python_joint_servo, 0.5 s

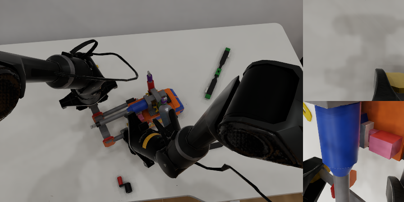R joints 54 140 -60 23 -36 92, 313 54 68, 57 45 -69, -66 -25 -71, 12. L joints -29 133 -78 39 28 -81, 417 145 84, 30 11 -95, 34 -94 0, 30. Camera 19 24 718, 51 -6 -86, -11 -99 0
right.servo_j([0.941, 2.447, -1.041, 0.408, -0.627, 1.602])
right.gripper.move(0.012)
left.servo_j([-0.501, 2.327, -1.361, 0.674, 0.493, -1.412])
left.gripper.move(0.030)

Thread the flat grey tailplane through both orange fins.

right.servo_j([0.941, 2.447, -1.041, 0.408, -0.626, 1.599])
right.gripper.move(0.003)
left.servo_j([-0.516, 2.322, -1.342, 0.709, 0.491, -1.457])
left.gripper.move(0.019)
